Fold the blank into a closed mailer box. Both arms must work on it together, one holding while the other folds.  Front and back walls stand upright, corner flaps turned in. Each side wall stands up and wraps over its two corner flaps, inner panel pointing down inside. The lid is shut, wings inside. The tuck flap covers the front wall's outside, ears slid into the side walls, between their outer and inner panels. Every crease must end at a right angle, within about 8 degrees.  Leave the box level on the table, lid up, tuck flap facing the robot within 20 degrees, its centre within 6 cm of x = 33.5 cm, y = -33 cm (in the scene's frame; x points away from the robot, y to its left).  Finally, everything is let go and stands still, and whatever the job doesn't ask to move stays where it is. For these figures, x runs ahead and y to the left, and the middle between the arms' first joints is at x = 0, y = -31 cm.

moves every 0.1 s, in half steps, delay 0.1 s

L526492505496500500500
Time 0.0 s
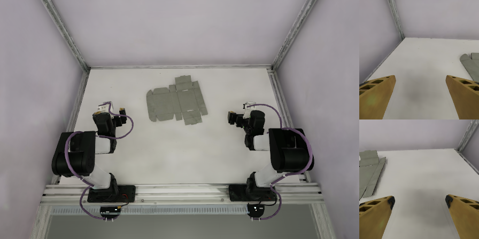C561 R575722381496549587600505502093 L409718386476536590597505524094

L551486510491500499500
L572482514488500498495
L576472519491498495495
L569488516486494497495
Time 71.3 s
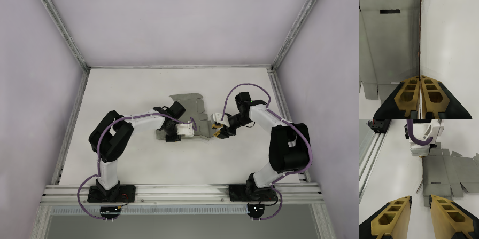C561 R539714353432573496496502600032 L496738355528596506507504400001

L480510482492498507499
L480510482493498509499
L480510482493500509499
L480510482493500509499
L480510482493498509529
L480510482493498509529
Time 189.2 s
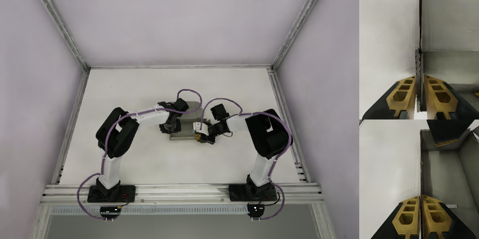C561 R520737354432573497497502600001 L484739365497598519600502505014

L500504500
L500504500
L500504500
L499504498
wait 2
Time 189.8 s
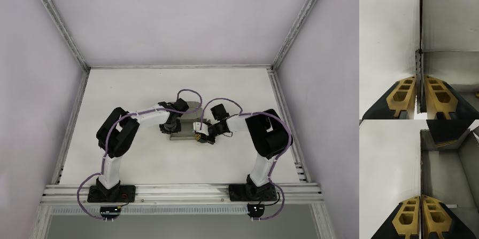C561 R520737354432573497497502600001 L484739365496598519600503505014

hold
L500502500500500500494
L500502500500500500494
hold
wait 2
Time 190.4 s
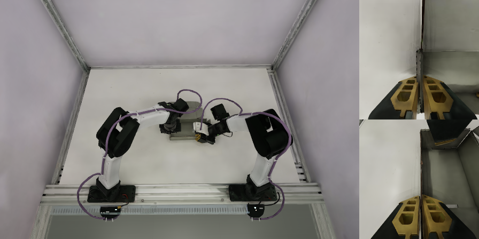C561 R520737354432573497498502600001 L484739366496598519600503505007

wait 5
R500498500500500500525
R500500500500500500525
R498498501500500500517
hold
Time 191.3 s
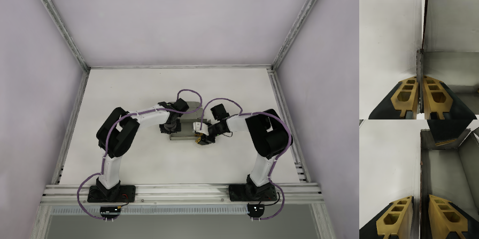C561 R520737354432573497498502600025 L484739366496598520600503505007

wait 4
R511478506503500497500
R520456512504502494500
R523438508504502494500
R524424512508502493500
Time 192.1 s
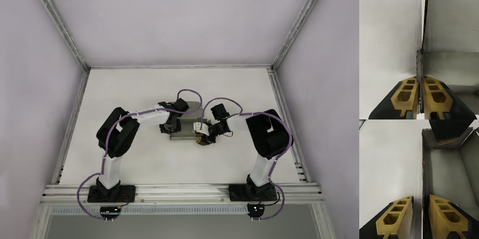C561 R521735353433574495498504600025 L484739366496598520600503505007

R524422512508500493500
R526430507506500489500
R526460507496506489500
R524484507489512489500
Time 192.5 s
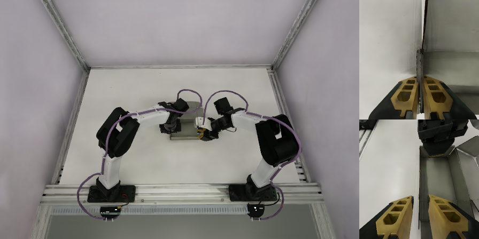C561 R523725355434575497498502600025 L484739366496598520600503505007

R522504513483518490500
R519512516479522491500
R517510528477530490500
R520506535475536491500
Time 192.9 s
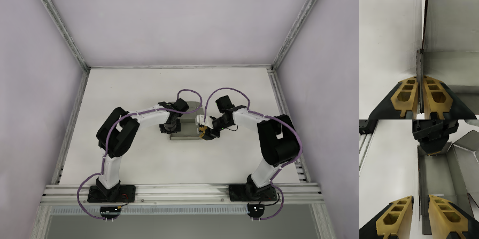C561 R525724355435576495504509600025 L484739366496598520600503505007

R521498541475542491506
R520494546474544493506
R520496546471544492506
R521498543471546492500
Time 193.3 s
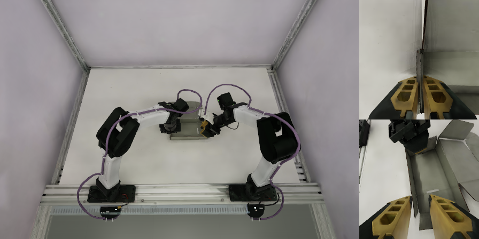C561 R526724360435576498520520596031 L484739366496598520600503505007

R521498541471546492500
R523498541471546492500
R521498543471546492500
R522498545471546492500
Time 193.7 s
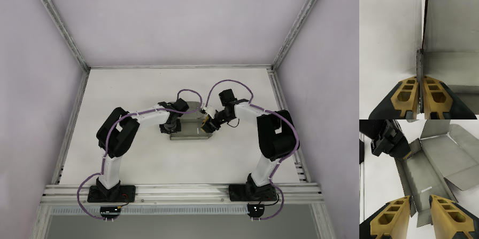C561 R528723365435576500538532587033 L484739366496598520600503505007

R521498543471546492506
R521500543471546492506
R524500544469546493505
R524500544469546493500
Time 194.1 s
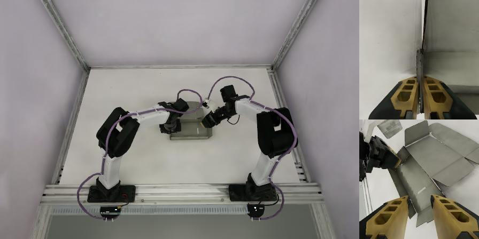C561 R529722370436577503554542573038 L484739366496598520600503505007

R524500544471546492500
R525500542471546492500
R525500542471546492505
R526502543469546493505
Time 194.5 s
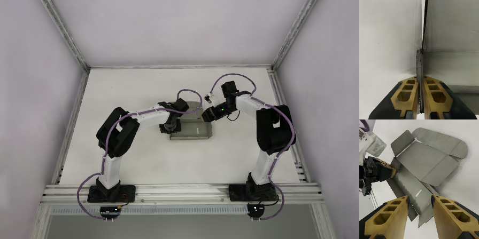C561 R530721375437578505567551554041 L484739366496598520600503505007

R526502543468546491505
R525502542468546491500
R525502542470546490500
R527502541470546490500
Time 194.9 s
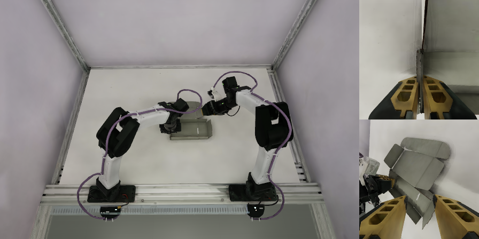C561 R532720381439579506576556533046 L484739366496598520600503505007

R529504540468546491500
R529504540468546491500
R514528531482534492500
R499550520493520494500
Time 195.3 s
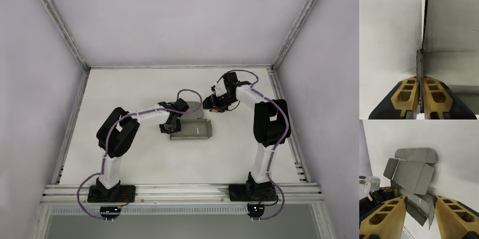C561 R533719386440580506580559511046 L484739366496598520600503505007

R496550512500512494500
R496558512501508493500
R491554514504506494500
R491546514506504493500
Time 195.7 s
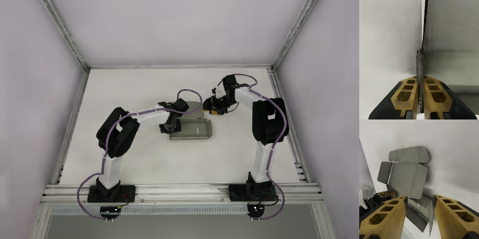C561 R533724386441581506581559503046 L484739366496598520600503505007

R492544512506502493500
R494538513506502493500
R494538513506504493500
R496538510504504494500
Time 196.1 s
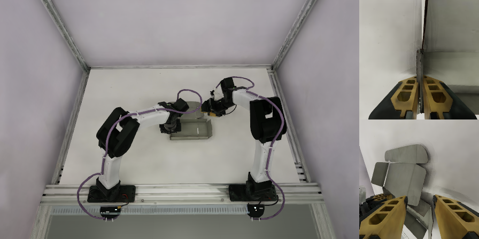C561 R532729387441580507581559503046 L484739366496598520600503505007

R495536509504502494500
R502522510501504493500
R508510510499504492500
R508506510501504491500
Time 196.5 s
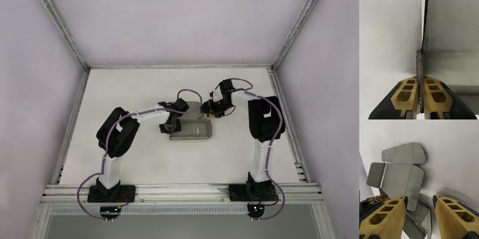C561 R531731386441580507581559502046 L484739366496598520600503505007

R508506510501504491500
R506506510501504493500
R506506510501504493500
R506506510501504493500
R506506510501504493500
R506506510501504493500
R506506510501504493500
R506506509501502493500
R503504507
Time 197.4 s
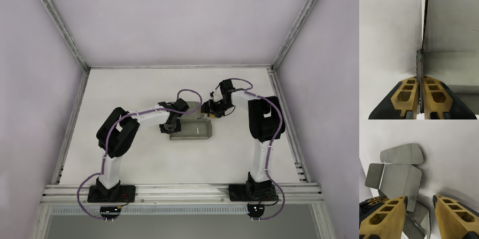C561 R532732387442581507582558501046 L484739366496598520600503505007

R500502506
R500502504
hold
hold
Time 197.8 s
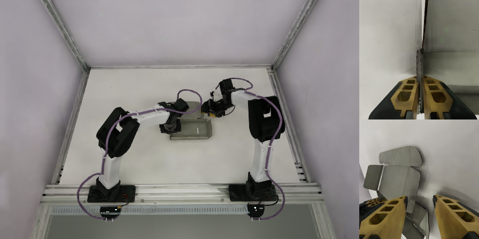C561 R532732388444582508583556501046 L484739366496598520600503505007

hold
hold
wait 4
R480496504503500501500
R461494509505498502500
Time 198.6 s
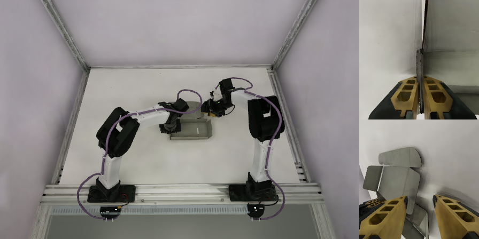C561 R532732388444582508583556501046 L484740366496598520600503505007

R449490512508500503500
R446488515508500503500
R451490517508504503500
R454492520508504503500
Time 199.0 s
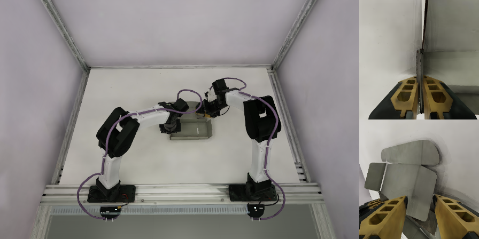C561 R524732387444583506583556503046 L484740366496598520600503505007

R474498504500506489500
R488500492494504481500
R501502487492504480500
R508502488492504475500
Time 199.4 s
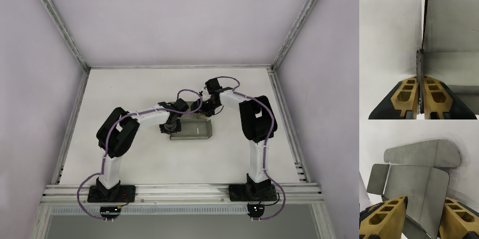C561 R519731387447585507585552503046 L484740366496598520600503505007

R511506489494504470500
R507504495497504467500
R505500496499504464500
R507502495500504461494
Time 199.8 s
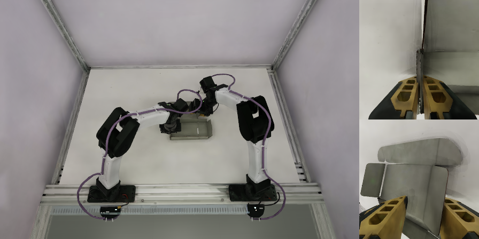C561 R517730387459591506591541503046 L484740366496598520600503505007

R511502496500504461494
R517506495500504461490
R522506496498504462493
R525506497499504464490
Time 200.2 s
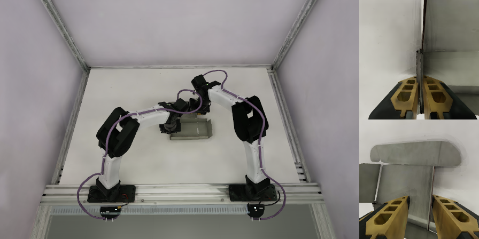C561 R516729387474596507597525504037 L484740366496598520600503505007

R522504496499504466493
R524502495501504465490
R522502496501504465493
R523500497501504465490
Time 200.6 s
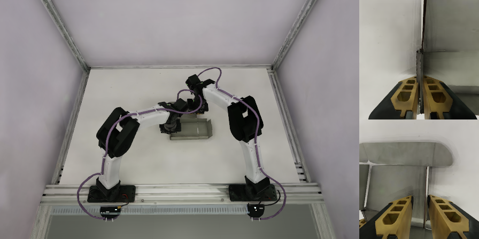C561 R516729387489599508599510504024 L484740366496598520600503505007

R523502497501504465493
R517502500503504475500
R513502501502504484500
R513502501503504490500
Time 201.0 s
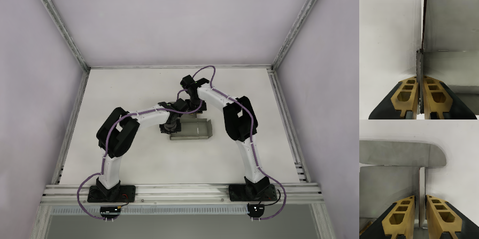C561 R517729387502600509600497505016 L484740366496598520600503505007

R513502501501504493500
R513502501500504494500
R513502499500504494500
R513504499500504494500
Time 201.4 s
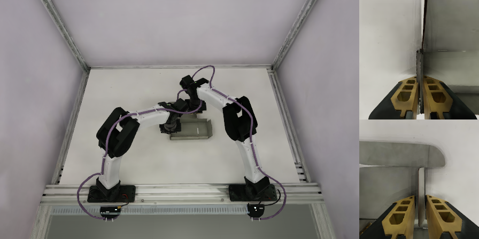C561 R517729388503599510600496504016 L484740366496598520600503505007

R513504499500504494500
R513504499500504494500
R513504499500504494500
R512504497500504494500
R513502499500504494500
R512502497
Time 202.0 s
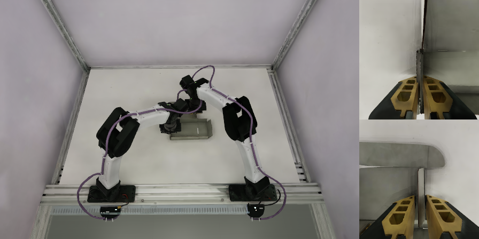C561 R517729388504599510600496504016 L484740366496598520600503505007

R510502498
R510502498
R510502498
R510502498
R510502498
R508502499
R506502498
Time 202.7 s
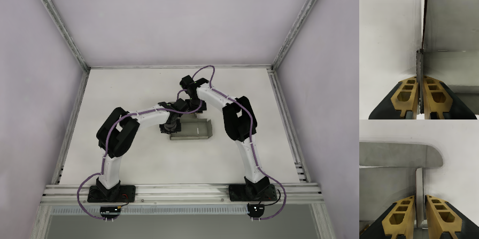C561 R518729388505599510600495503016 L484740366496598520600503505007

R504502499
hold
hold
R502502499500500500484
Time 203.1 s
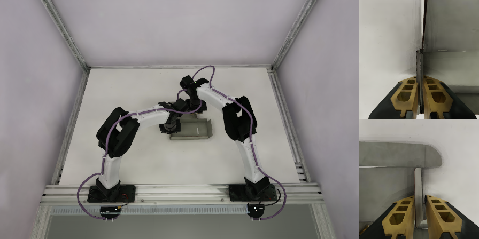C561 R518729388506599510600494503016 L484740366496598520600503505007

R502502499500500500484
hold
hold
hold
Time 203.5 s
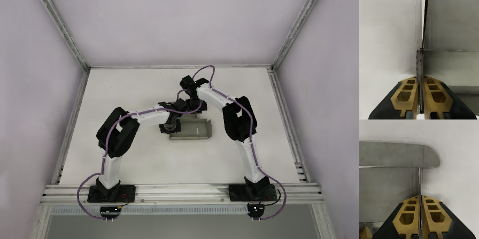C561 R519729388507599510600492503001 L484740366496598520600503505007

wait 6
R497502499501500502536
R499502498499500503536
R500500500500500500524
hold
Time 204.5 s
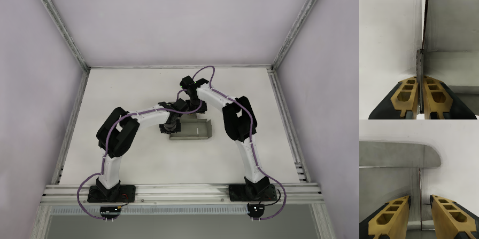C561 R518730387507599510600493503035 L484740366496598520600503505007

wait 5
R500490500
R500480500501500502500
R499440503505500502500
R499400503509500505500
R499380503509500505500
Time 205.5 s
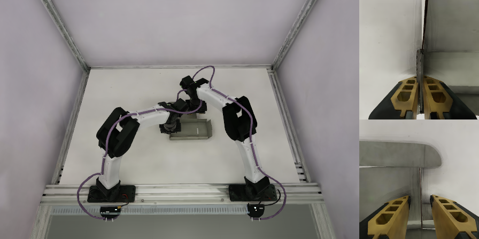C561 R518729387506599510600494503036 L484740366496598520600503505007

R501370502508500503500
R505406496503500501500
R509448490497500497500
R519472488498498505500
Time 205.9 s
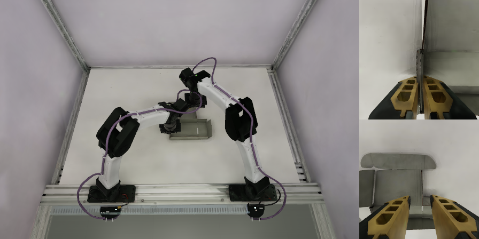C561 R517718389504599511600495502036 L484740366496598520600503505007

R521472498501498514500
R522468506506498526494
R520452522513498533494
R525444531520496539489
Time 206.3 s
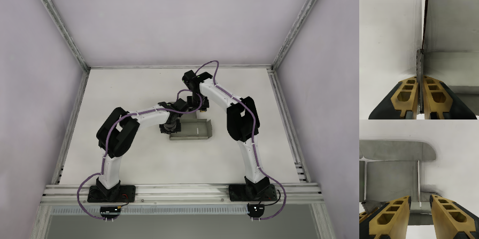C561 R520721385501600504600499502033 L484740366496598520600503505007

R529444529521494541493
R536450525517494543490
R537456524517492543493
R536456525518492545489
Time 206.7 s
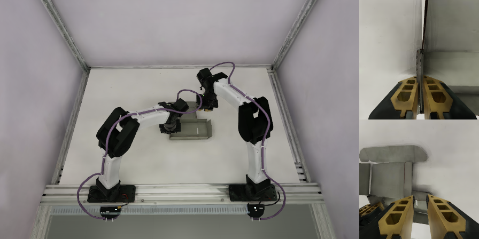C561 R528719386485599505599516499020 L484740366496598520600503505007

R534456521518492545493
R509482518514490531495
R487510511512490519500
R475526508508490510500
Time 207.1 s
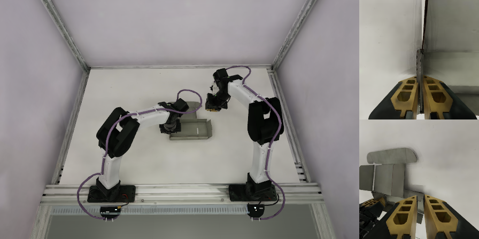C561 R535721387469595504595531496010 L484740366496598520600503505007

R474532504509492505500
R477538507509492501500
R481546506508494499492
R486550508508496499492
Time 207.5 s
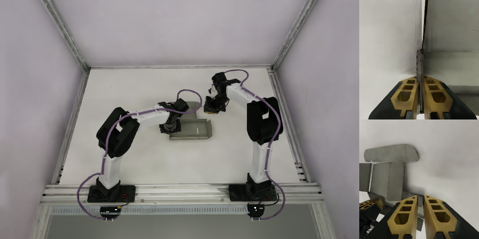C561 R533726386467594504594533498005 L484740366496598520600503505007

R488544509510498498500
R491538510511498500500
R491524514511498500500
R493520516510498498500
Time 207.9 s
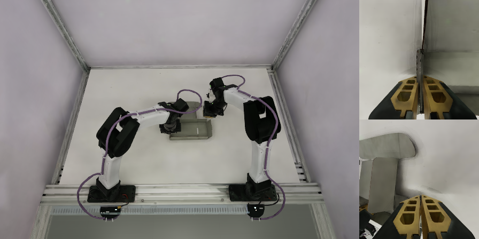C561 R532733384467594504594533500000 L484740366496598520600503505007

R493520516508500499500
R493522509507500497500
R496522506506500498500
R497506508507498497500
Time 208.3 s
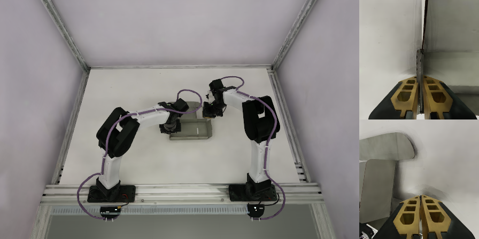C561 R532735384467594505594533500000 L484740366496598520600503505007

R498490512508498499500
R499488513508498499500
R499488513508498499500
R499488513508498499500
R499488513508498499500
R499488513508498499500
R499488513508498499500
R499488513508500499500
R496488512506500500500
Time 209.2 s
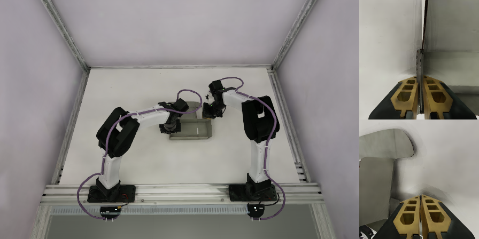C561 R532736384467594505594533500000 L484740366496598520600503505007

R496488510506500500500
R497488510
R495488509
R495488509
R495488509
R495488509
R495488509
R495488509
R497488508
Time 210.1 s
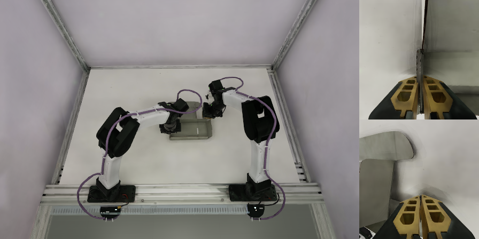C561 R532736385468594507595532500000 L484740366496598520600503505007

R497488508
R499490507
R499488507
R499488507
R498490505
R498490505
R498490505
R498490505
R498490505
R498490505
R498490505
R498490505
R498490505
R500490504
R499490503
R499492503
R499492503
R501492502
R501494502
R500494500
R500494500
R500494500
R500494500
R500494500
R500494500
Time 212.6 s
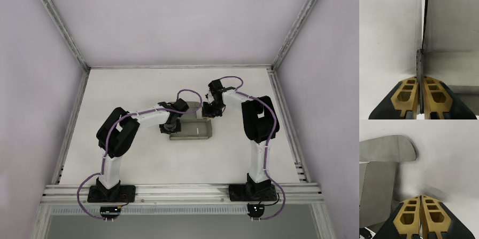C561 R531735385467594508595533501000 L484740366496598520600503505007

hold
hold
hold
hold
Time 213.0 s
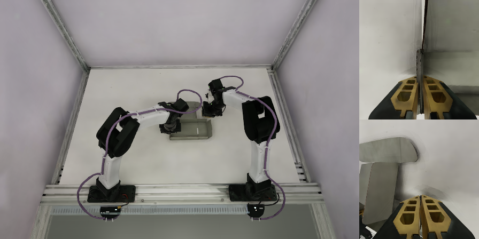C561 R531734386467594508594533501000 L484740366496598520600503505007

R500486489504500500500
R498470479510500503500
R497476465507500501500
R497492454
R498514451
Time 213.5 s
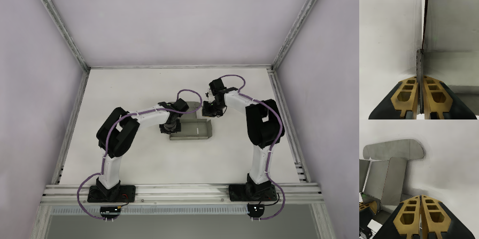C561 R530729383466593513594534504000 L484740366496598520600503505007

R502526445493502499500
R502524450493504499500
R501518459496504500500
R499514464
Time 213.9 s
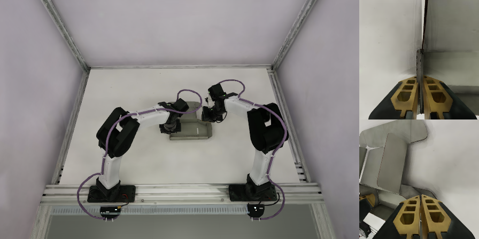C561 R530730376466593512594533505000 L484740366496598520600503505007

R499516464
R506492461490504497500
R514466460486504497500
R520448464488504496500
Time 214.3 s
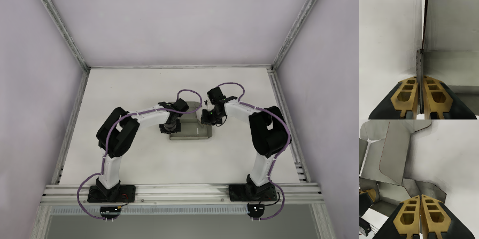C561 R529728372466593512594534505000 L484740366496598520600503505007

R525442464488504496500
R519472451490504497500
R513504435493504499500
R515526412490504497500
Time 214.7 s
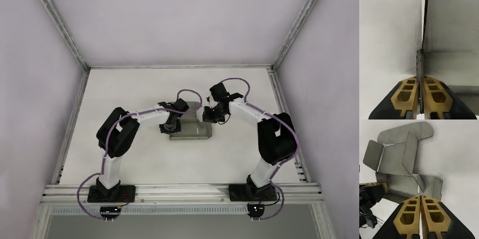C561 R530718369465592514594535505000 L484740366496598520600503505007

R513534402488502496500
R511522414492504497500
R509514425496504500500
R513516419495506498500
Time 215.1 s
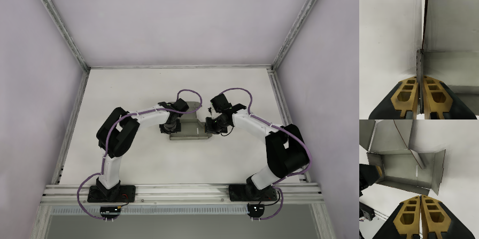C561 R531720354466593511594534505000 L484740366496598520600503505007

R517520413490506496500
R513526437492506497500
R509530462495506498500
R510558477489506494500
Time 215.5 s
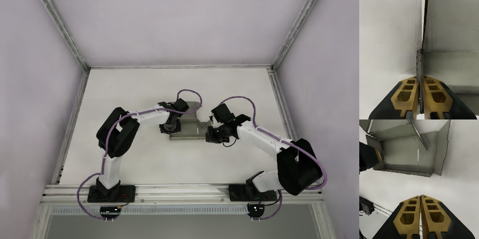C561 R532719344465593511594535506000 L484740366496598520600503505007

R508580482484506491500
R506582487486504493500
R506580489488504492500
R505568491491504495500
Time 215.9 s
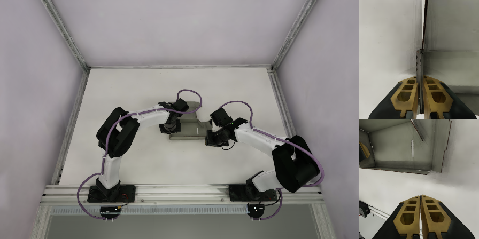C561 R532726342467594509594533503000 L484740366496598520600503505007

R502562495495504498500
R497544514494502500500
R493524531493500503500
R495518532490500502500
